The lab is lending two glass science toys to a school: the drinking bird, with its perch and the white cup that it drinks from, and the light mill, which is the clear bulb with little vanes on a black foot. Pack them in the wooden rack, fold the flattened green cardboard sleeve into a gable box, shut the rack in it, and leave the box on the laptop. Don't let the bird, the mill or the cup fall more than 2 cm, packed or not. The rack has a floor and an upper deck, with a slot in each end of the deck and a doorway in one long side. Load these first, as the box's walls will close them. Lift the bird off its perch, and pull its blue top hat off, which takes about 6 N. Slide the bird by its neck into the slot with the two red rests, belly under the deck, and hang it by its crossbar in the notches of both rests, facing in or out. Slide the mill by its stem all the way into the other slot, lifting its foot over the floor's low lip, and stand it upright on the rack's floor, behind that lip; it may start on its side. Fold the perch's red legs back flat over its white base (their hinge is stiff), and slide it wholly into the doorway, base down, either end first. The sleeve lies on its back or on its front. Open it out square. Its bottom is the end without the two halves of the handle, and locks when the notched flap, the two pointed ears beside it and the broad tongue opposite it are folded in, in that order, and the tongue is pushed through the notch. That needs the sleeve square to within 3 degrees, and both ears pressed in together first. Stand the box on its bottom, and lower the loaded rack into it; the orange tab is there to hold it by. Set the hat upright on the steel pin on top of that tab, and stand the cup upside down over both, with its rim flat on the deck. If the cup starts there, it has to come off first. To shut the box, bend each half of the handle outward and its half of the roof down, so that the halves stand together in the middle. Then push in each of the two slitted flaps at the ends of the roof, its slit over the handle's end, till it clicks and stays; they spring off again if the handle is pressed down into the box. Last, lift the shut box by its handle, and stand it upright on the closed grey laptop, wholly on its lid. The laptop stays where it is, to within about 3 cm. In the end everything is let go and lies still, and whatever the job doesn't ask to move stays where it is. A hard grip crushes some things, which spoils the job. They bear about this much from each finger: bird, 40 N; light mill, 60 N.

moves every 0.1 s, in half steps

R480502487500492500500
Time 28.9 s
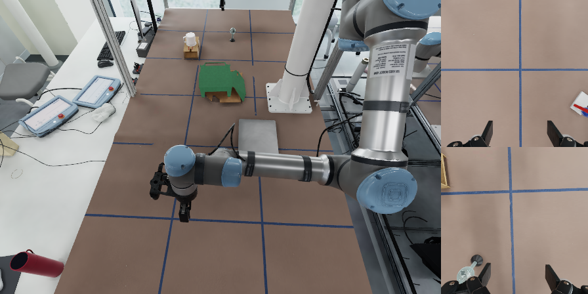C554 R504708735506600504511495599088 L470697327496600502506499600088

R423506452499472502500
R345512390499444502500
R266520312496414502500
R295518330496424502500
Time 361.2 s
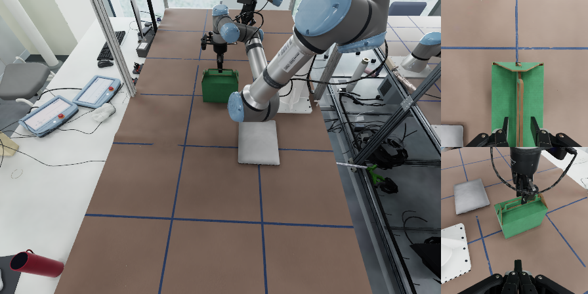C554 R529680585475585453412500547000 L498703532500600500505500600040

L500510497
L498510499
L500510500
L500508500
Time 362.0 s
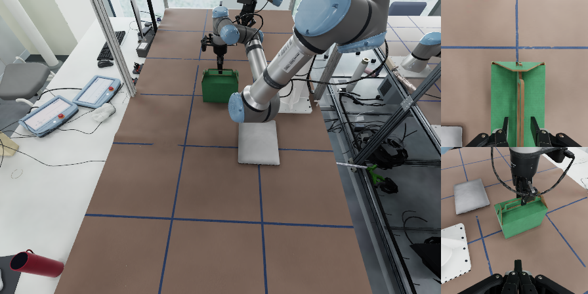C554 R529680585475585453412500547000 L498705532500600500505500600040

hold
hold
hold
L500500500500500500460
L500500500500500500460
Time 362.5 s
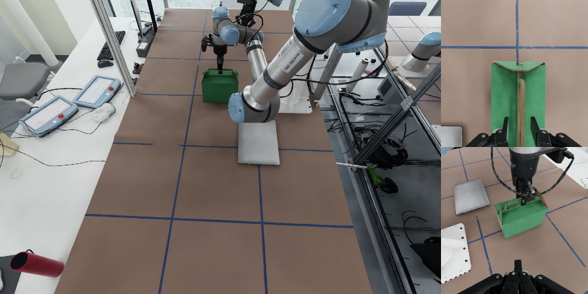C554 R529680585475585453412500547000 L498705531500600500505500600040

L500500500500500500460
hold
L500500500500500500470
L500500500500500500486
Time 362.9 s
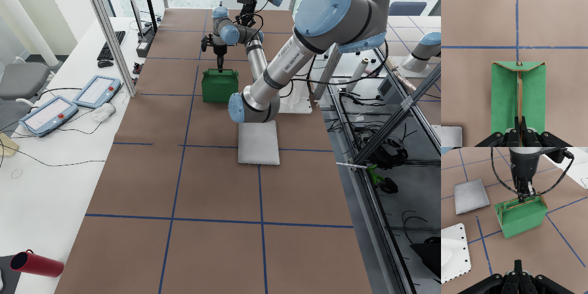C554 R529680585475585453412500547000 L498705531500600500505500600006

L500500500500500500494
L500500500500500500494
L500500500500500500494
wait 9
L500500500
L500488500
L500478500
L500460500
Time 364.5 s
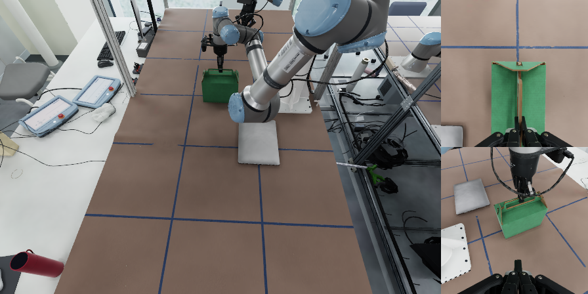C554 R529680585475585453412500547000 L498705531501600500505500600006

L499442502
L496422502
L496408502
L496424502
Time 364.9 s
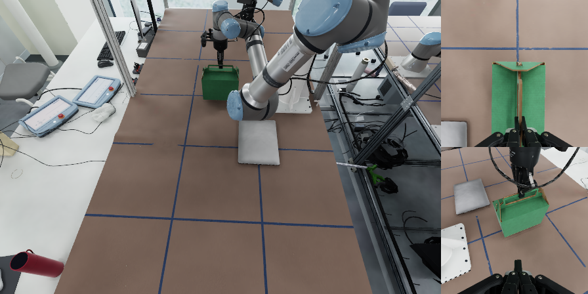C554 R529680585475585453412500547000 L498697531501600499505501600006

L496444502
L496464502
L496478502
L499488502
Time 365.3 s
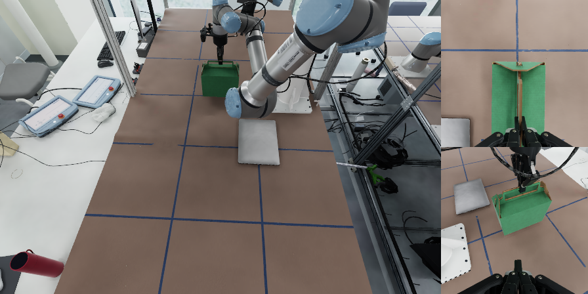C554 R529680585475585453412500547000 L498692531501600499505501600006

L499496502
hold
L500504500
L500506500
L500506500
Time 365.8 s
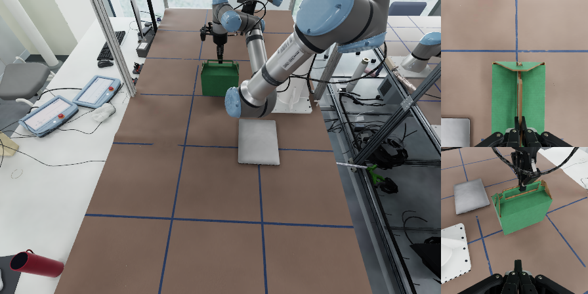C554 R529680585475585453412500547000 L498691532500600500505500600006

L500506500
L501506498
L501506498
L501504498
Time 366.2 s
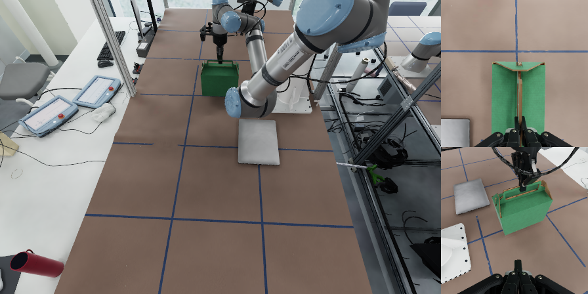C554 R529680585475585453412500547000 L497691532500600500505500600006

hold
L505502494500504500494
L511506476500512500494
L522512449500524500494
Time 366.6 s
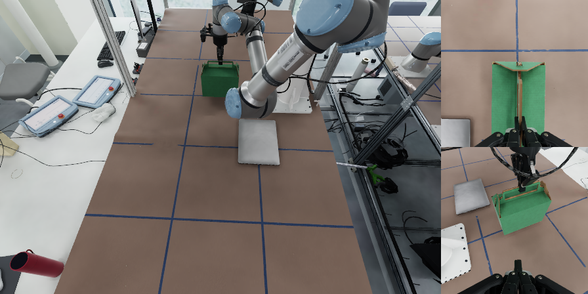C554 R529680585475585453412500547000 L498692531500600500506500600006

L536516417500540500494
L551520383500554500494
L567520352500568500494
L582514326500578500494
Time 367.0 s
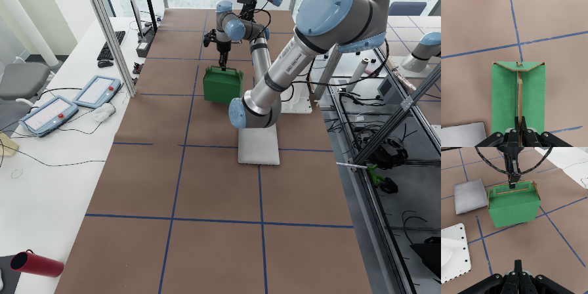C554 R529680585475585453412500547000 L503695518500600499527500596006

L594506307500586500494
L603492295500592500494
L608478291500594500494
L610464295500594500494
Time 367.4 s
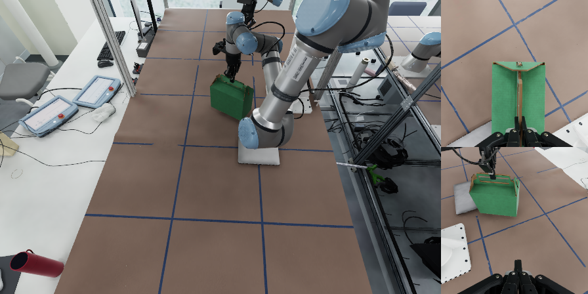C554 R529680585475585453412500547000 L513696497500600499555501583006

L608454305500592500494
L603446322500584500494
L590444345500576500494
L576446374500562500494
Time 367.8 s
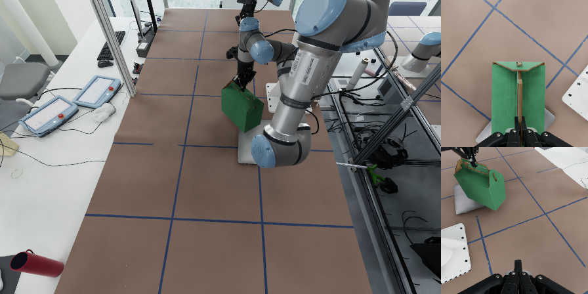C554 R529680585475585453412500547000 L527690472500600499584501555006

L556456410500546500494
L536468442501530498494
L523480467501518498494
L511488483503510500494
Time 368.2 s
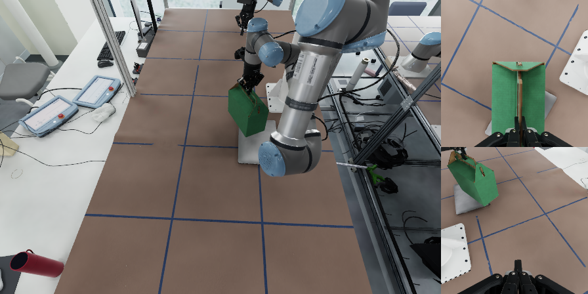C554 R529680585475585453412500547000 L533686464500600499591500541006

L506492492
L502494497
L500494500
L500496500
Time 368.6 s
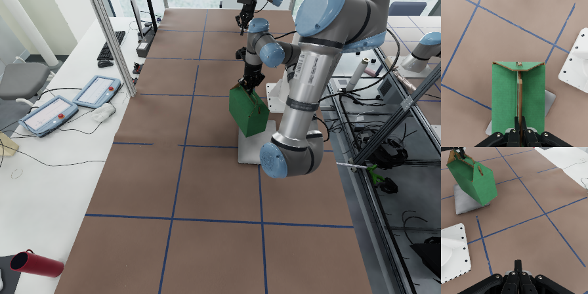C554 R529680585475585453412500547000 L533686463500600500592500540006

hold
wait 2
L502506494497502500494
L513520480497512500494
L528538456497526500494
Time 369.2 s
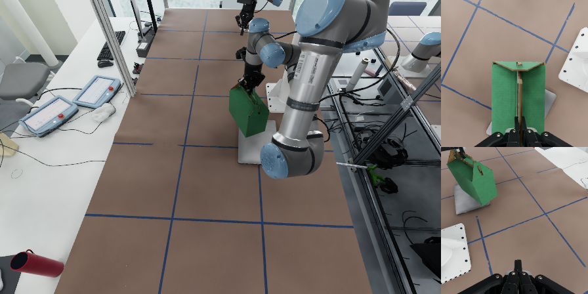C554 R529680585475585453412500547000 L533686462500600500592500538006

L546556432498544499494
L562564409500556500494
L571562396500564500494
L574552393500566500494
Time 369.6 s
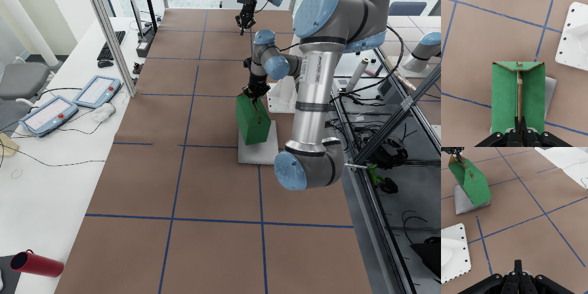C554 R529680585475585453412500547000 L540693452500600499598500518006

L569538402500560500494
L554526423501548498494
L537514448501532498494
L523508470500520500494
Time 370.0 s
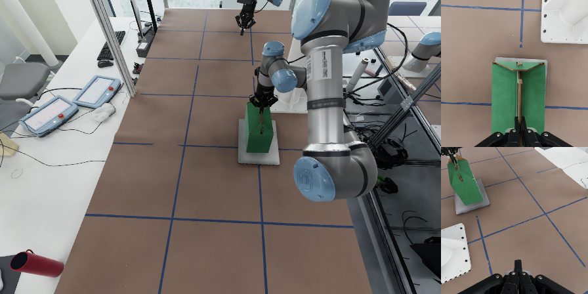C554 R529680585475585453412500547000 L546697443500600500600500497006

L512504484500510500494
L506502492
L502502497
hold
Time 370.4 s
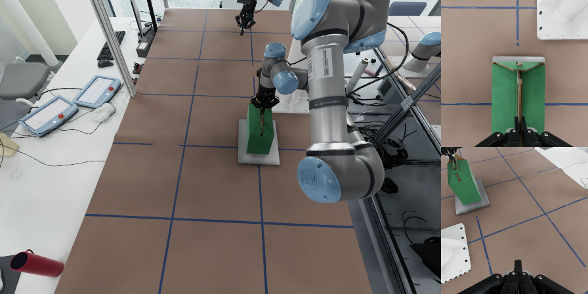C554 R529680585475585453412500547000 L547697441500600500600500494006

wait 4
L501504498
L501504498
L501506498
L501508498
L501508498
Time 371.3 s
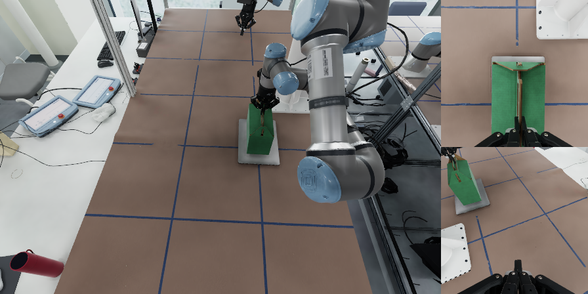C554 R529680585475585453412500547000 L548697441500600500600500494006

L502510497
L502510497
L502510497
L502508497
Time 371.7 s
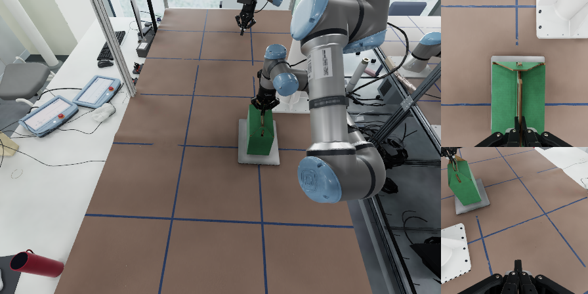C554 R529680585475585453412500547000 L548698441500600500600500494006

L502508497
L502508497
L501508498
L501510498
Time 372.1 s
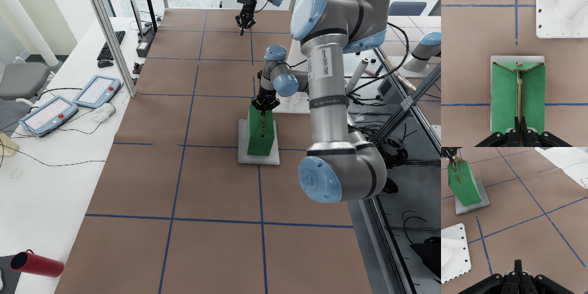C554 R529680585475585453412500547000 L548699441500600500600500494006

L501510498
L502510497
L501510496
L501508496
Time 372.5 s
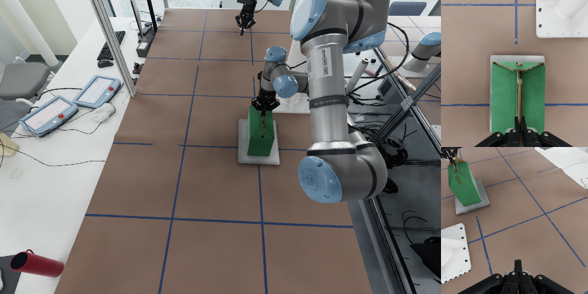C554 R529680585475585453412500547000 L549700441500600500600500494006

L501508496
L502510497
L500500500
hold
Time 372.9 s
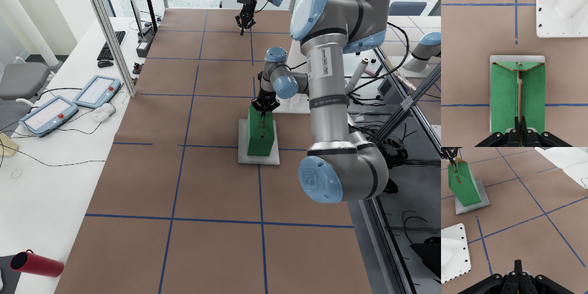C554 R529680585475585453412500547000 L549701441500600500600500494006

hold
hold
hold
hold
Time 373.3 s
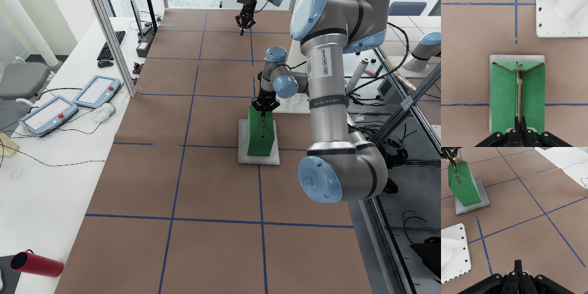C554 R529680585475585453412500547000 L549701440500600500600500494006

R500490500500502500529 L500500500500500500534
R500480500500502500529 L500500500502500501534
R500470500500502500540 L500502500502500501534
R499462502500500500540 L500502500502500501534
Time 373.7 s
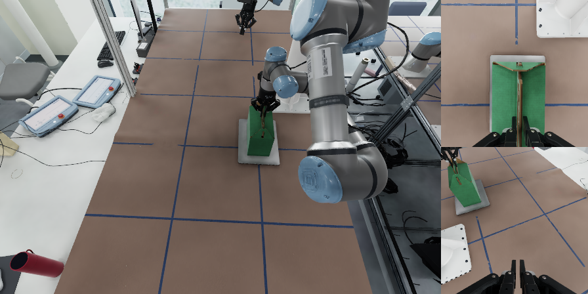C554 R529678585475585453412500548017 L549700441500600500600500494022

R499466502500500500540 L500490500500500500540
R500472500500500500540 L501478498500500500534
R500480500500500500540 L501466498498500499524
R500484500500500500540 L500458500500500500524
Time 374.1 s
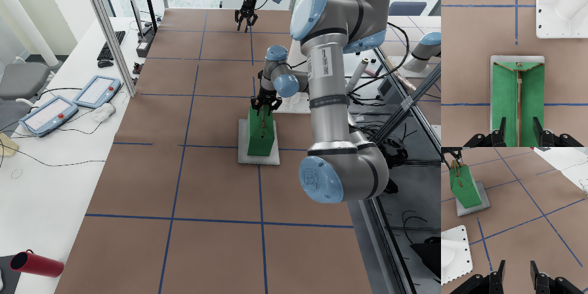C554 R529674585475585453412500548051 L549698440500600500600500494054

R500486500500500500540 L500452500500500500516
R500488500500500500531 L500450500
R500488500500500500518 L500450500
R500488500500500500510 L500452500
